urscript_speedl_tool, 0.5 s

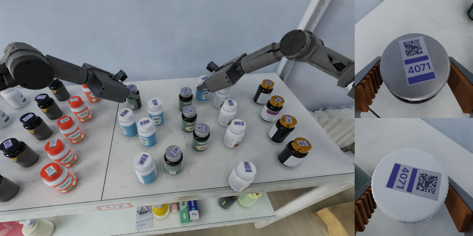R 99 379 499, -55 71 44, 62 0 78, 50. L -161 384 458, 54 70 47, 66 0 -76, 49. Base. Head 0 49. Camera 453, 0 75 66, 100 0 0

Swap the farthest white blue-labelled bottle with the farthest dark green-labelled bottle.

speedl(in_tool([0.108, 0.005, -0.111, 0.00, 0.00, 0.01]), a=5) # right
rq_move(118) # right
speedl(in_tool([0.153, 0.029, -0.045, 0.05, 0.00, -0.06]), a=5) # left
rq_move(115) # left
set_base([0.000, 0.000, 0.002])
set_head([0.00, 0.00])
